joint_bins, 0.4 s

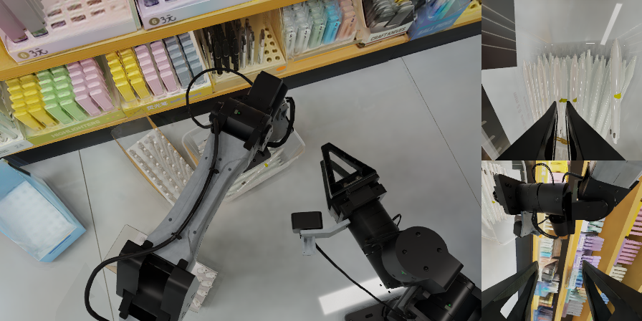R joints 30 35 22 7 21 -96, 277 -184 252, 98 15 -10, 8 16 98, 65. L joints -44 149 143 -73 -9 33, 408 -85 58, 25 -2 -97, -94 -23 -24, 15. Camera 150 -3 792, 30 -10 -95, -30 -95 0

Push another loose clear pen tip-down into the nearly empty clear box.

128 128 128 128 128 128 170 128 130 131 126 128 128 0
